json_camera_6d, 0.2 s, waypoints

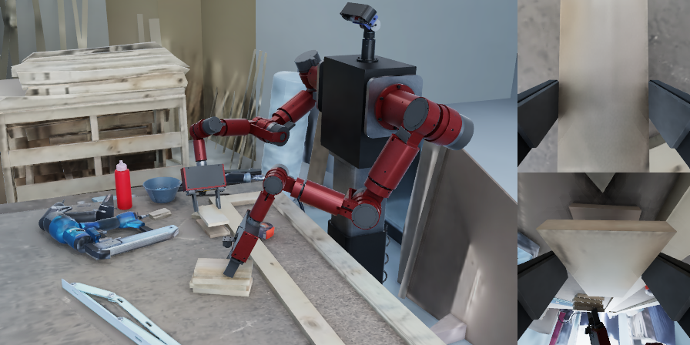R -183 121 2074, 14 99 -10, 93 -10 36, 72. L -78 262 1665, -43 84 33, 5 -34 94, 74. Camera 893, 0 -94 -34
{"right": {"position": [-0.183, 0.121, 2.074], "rotation": [-0.348, 0.142, 0.927, 0.927, -0.096, 0.363], "gripper": 0.072}, "left": {"position": [-0.078, 0.262, 1.665], "rotation": [-0.900, -0.423, -0.103, 0.054, -0.343, 0.938], "gripper": 0.074}}

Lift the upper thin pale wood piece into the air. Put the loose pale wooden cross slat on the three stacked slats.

{"right": {"position": [-0.183, 0.121, 2.073], "rotation": [-0.350, 0.142, 0.926, 0.926, -0.094, 0.364], "gripper": 0.065}, "left": {"position": [-0.077, 0.263, 1.665], "rotation": [-0.901, -0.422, -0.103, 0.054, -0.343, 0.938], "gripper": 0.078}}
